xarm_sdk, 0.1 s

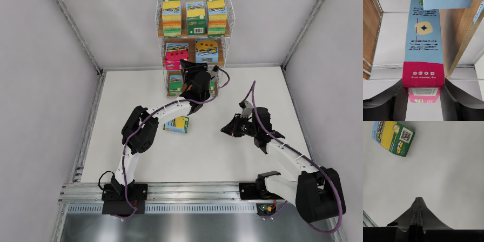R 258 -149 119, 58 65 -50, 28 -73 -62, 0. L 493 30 290, 97 23 0, 0 1 -100, 38. Camera -158 15 939, 49 3 -87, 0 -100 -4
right.set_servo_cartesian([257.9, -148.7, 118.8, -128.7, -36.9, -15.9])
right.set_gripper_position(0)
left.set_servo_cartesian([492.6, 30.2, 289.8, -89.8, 0.5, -76.4])
left.set_gripper_position(371)

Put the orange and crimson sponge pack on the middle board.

left.set_servo_cartesian([501.3, 23.4, 271.3, -90.2, 1.0, -78.1])
left.set_gripper_position(0)
